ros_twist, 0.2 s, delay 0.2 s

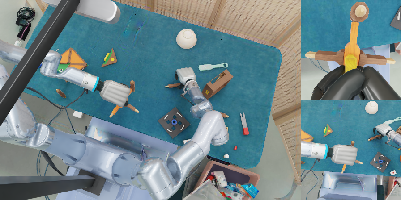R 491 -172 50, -24 44 -86, 88 48 0, 32, tips -22 89 119, -41 115 146, -39 76 93, -50 75 74, -64 75 60. L 256 26 260, 1 0 -100, -15 -99 0, 15, tips 9 97 115, 33 107 146, 30 72 85, 43 79 70, 57 75 56. Camera 7 -193 1224, 28 10 -95, 34 -94 0

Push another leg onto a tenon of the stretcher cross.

right_twist: {linear: {x: 0.002, y: 0.002, z: -0.001}, angular: {x: 0.00, y: 0.00, z: 0.00}}
right_gripper: {position: 0.038}
right_thumb: {thumb_x: 0.000, thumb_y: 0.000, thumb_z: 0.000}
right_index: {index_x: 0.000, index_y: 0.000, index_z: 0.000}
right_middle: {middle_x: 0.000, middle_y: 0.000, middle_z: 0.000}
right_ring: {ring_x: 0.000, ring_y: 0.000, ring_z: 0.000}
right_little: {little_x: 0.000, little_y: 0.000, little_z: 0.000}
left_twist: {linear: {x: 0.000, y: 0.000, z: 0.000}, angular: {x: 0.00, y: 0.00, z: 0.00}}
left_gripper: {position: 0.000}
left_thumb: {thumb_x: 0.000, thumb_y: 0.000, thumb_z: 0.000}
left_index: {index_x: 0.000, index_y: 0.000, index_z: 0.000}
left_middle: {middle_x: 0.000, middle_y: 0.000, middle_z: 0.000}
left_ring: {ring_x: 0.000, ring_y: 0.000, ring_z: 0.000}
left_little: {little_x: 0.000, little_y: 0.000, little_z: 0.000}
